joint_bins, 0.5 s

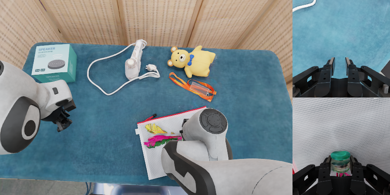R joints 29 9 -15 -157 9 166 45, 385 -169 27, 0 0 -100, -100 -9 0, 35. L joints 9 -14 -3 -152 -1 139 20, 406 296 172, 0 0 -100, -84 -54 0, 22. Camera 280 -4 754, 36 2 -93, 6 -100 0

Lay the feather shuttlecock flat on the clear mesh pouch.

128 128 128 128 128 129 127 175 128 128 128 128 128 128 128 67
